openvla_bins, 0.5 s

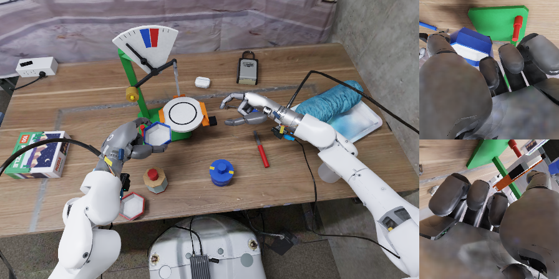R 52 -77 780, -88 39 26, 23 85 -48, 47, tips -48 -137 237, -46 -194 238, -14 -136 142, 7 -136 145, 23 -142 130. L -153 -2 703, 50 8 86, -59 -69 41, 71, tips -44 125 233, -47 214 234, -12 139 144, 10 141 147, 28 145 133. Camera 788, 0 -50 -86

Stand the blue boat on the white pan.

128 128 128 128 128 128 127 128 128 128 128 128 128 128 128 128 128 128 128 128 128 128 156 90 155 129 129 123 75 128 128 128 128 128 128 128 128 128 128 128 128 128 128 128
